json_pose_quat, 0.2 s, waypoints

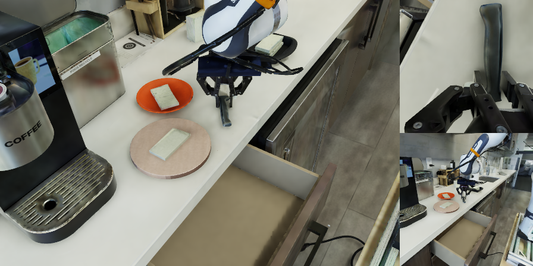R 527 -13 212, 0 0 -100, 82 58 0, 30. Camera 108 590 790, 47 -56 -68, -79 -61 -5
{"arm": {"position": [0.527, -0.013, 0.212], "rotation": [0.000, 0.459, 0.889, 0.001], "gripper": 0.030}}

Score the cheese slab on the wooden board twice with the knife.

{"arm": {"position": [0.524, -0.012, 0.211], "rotation": [0.000, 0.459, 0.889, -0.003], "gripper": 0.000}}
